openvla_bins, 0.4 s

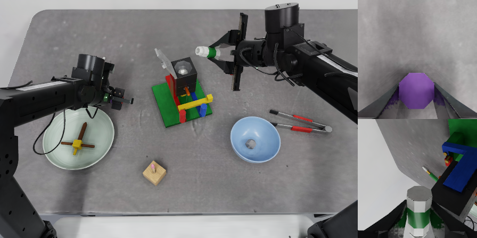R 84 -164 654, -70 -19 69, -9 98 17, 24. L -202 -66 810, 13 -3 99, 97 23 -12, 33. Camera 713, 0 -46 -89

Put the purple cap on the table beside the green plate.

128 128 128 128 128 128 1 128 128 128 128 128 128 0
